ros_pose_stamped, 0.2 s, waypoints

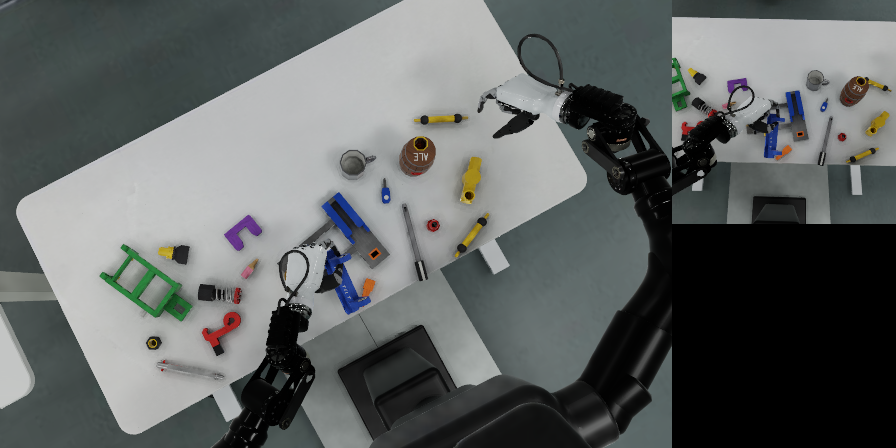R 487 -374 204, -4 82 -57, 100 -2 -9, 51, tips -68 123 183, -64 187 195, -65 125 143, -84 131 131, -103 137 120. L 396 11 111, -15 -78 -60, 97 -24 6, 11, tips 38 119 194, 42 164 208, 45 124 155, 66 127 146, 87 134 139. Camera 343 54 1395, 9 -5 -99, -48 -88 0
right_pose: {position: {x: 0.4870, y: -0.3743, z: 0.2040}, orientation: {x: -0.647, y: -0.607, z: -0.299, w: 0.352}}
right_gripper: {position: 0.0513}
right_thumb: {thumb_x: -0.0681, thumb_y: 0.1234, thumb_z: 0.1832}
right_index: {index_x: -0.0645, index_y: 0.1866, index_z: 0.1947}
right_middle: {middle_x: -0.0653, middle_y: 0.1250, middle_z: 0.1426}
right_ring: {ring_x: -0.0839, ring_y: 0.1311, ring_z: 0.1307}
right_little: {little_x: -0.1026, little_y: 0.1373, little_z: 0.1196}
left_pose: {position: {x: 0.3961, y: 0.0106, z: 0.1113}, orientation: {x: 0.712, y: 0.542, z: -0.333, w: 0.297}}
left_gripper: {position: 0.0106}
left_thumb: {thumb_x: 0.0384, thumb_y: 0.1187, thumb_z: 0.1943}
left_index: {index_x: 0.0418, index_y: 0.1643, index_z: 0.2082}
left_middle: {middle_x: 0.0455, middle_y: 0.1242, middle_z: 0.1545}
left_ring: {ring_x: 0.0663, ring_y: 0.1272, ring_z: 0.1456}
left_little: {little_x: 0.0868, little_y: 0.1339, little_z: 0.1392}

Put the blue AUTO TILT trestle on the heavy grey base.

right_pose: {position: {x: 0.4871, y: -0.3744, z: 0.2040}, orientation: {x: -0.647, y: -0.607, z: -0.298, w: 0.352}}
right_gripper: {position: 0.0497}
right_thumb: {thumb_x: -0.0681, thumb_y: 0.1233, thumb_z: 0.1833}
left_pose: {position: {x: 0.3996, y: -0.0394, z: 0.1064}, orientation: {x: 0.598, y: 0.550, z: -0.426, w: 0.398}}
left_gripper: {position: 0.0000}
